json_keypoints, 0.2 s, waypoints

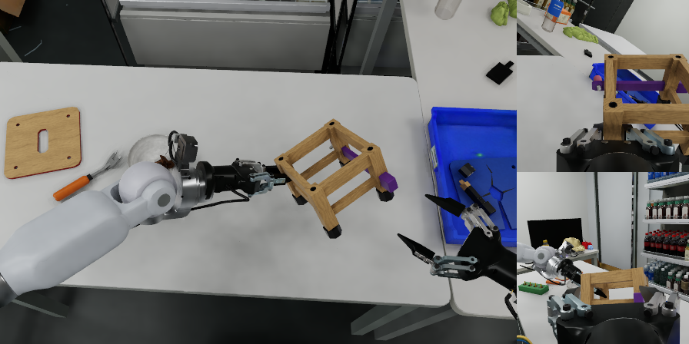R 424 -214 273, 57 81 -15, 82 -58 -3, 86. L 553 -22 134, 30 -88 -36, -73 -46 51, 24. Camera 167 14 896, 45 3 -89, 7 -100 0
{"right": {"points": [356.0, -311.2, 291.4, 380.6, -183.4, 274.3, 467.4, -244.8, 271.3]}, "left": {"points": [516.5, 83.8, 177.0, 537.0, -32.2, 145.3, 569.0, -12.2, 122.9]}}

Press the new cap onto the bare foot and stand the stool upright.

{"right": {"points": [345.6, -315.3, 289.0, 369.5, -187.6, 267.6, 457.9, -250.3, 266.6]}, "left": {"points": [522.1, 83.1, 183.0, 552.0, -23.2, 135.1, 567.8, -13.5, 127.6]}}
